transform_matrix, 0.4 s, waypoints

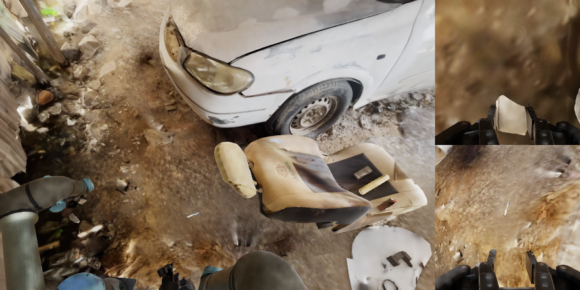R 115 115 205, 65 12 -75, -60 -53 -61, 40. L 537 851 -217, 12 -11 -99, -96 25 -14, 39. Camera -51 -57 1171, 63 4 -78, 7 -100 0
right matrix: 0.467 -0.595 0.654 0.115 -0.842 -0.525 0.123 0.115 0.270 -0.608 -0.746 0.205; gripper: 0.040
left matrix: -0.261 -0.958 0.116 0.537 -0.962 0.249 -0.109 0.851 0.076 -0.140 -0.987 -0.217; gripper: 0.039

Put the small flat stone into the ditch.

right matrix: 0.467 -0.596 0.653 0.115 -0.842 -0.525 0.123 0.115 0.270 -0.608 -0.747 0.205
left matrix: -0.260 -0.959 0.117 0.537 -0.963 0.247 -0.108 0.851 0.075 -0.141 -0.987 -0.222; gripper: 0.028
